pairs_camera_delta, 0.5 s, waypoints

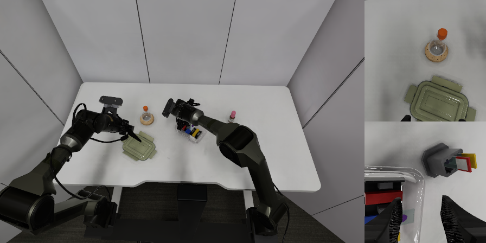R 24 -24 1000, 14 9 99, 40 -92 3, 37. L -235 15 837, 12 8 99, 97 20 -14, 41. Camera 910, 0 -56 -83

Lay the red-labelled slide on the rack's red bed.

R: position x=+1 y=-33 z=+11 rotation rx=+7.3 ry=-0.7 rz=+36.6 grip=+1 | L: position x=+0 y=+0 z=+0 grip=-1
